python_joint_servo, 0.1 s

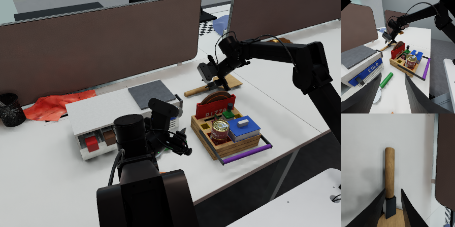R joints 3 147 130 -40 -21 -88, 610 -192 44, 46 42 -78, 85 3 52, 33. L joints -11 70 30 22 45 18, 310 118 169, 49 -83 -26, -86 -51 -1, 49. Camera -113 349 631, 68 -35 -65, -45 -89 0
right.servo_j([0.047, 2.558, 2.271, -0.700, -0.374, -1.533])
right.gripper.move(0.033)
left.servo_j([-0.195, 1.225, 0.518, 0.376, 0.780, 0.320])
left.gripper.move(0.049)

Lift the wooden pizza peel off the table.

right.servo_j([0.050, 2.613, 2.335, -0.739, -0.365, -1.523])
right.gripper.move(0.034)
left.gripper.move(0.050)
